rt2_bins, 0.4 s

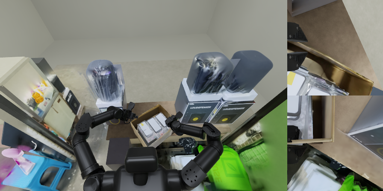R 461 -314 180, 15 -23 -96, -83 -56 0, 7. L 576 63 267, 43 -22 -88, -49 -87 -2, 23. Camera -73 -33 1329, 66 0 -75, -3 -100 -3

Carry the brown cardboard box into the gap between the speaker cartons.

0 128 128 128 128 128 128 255 96 131 133 124 120 232 199
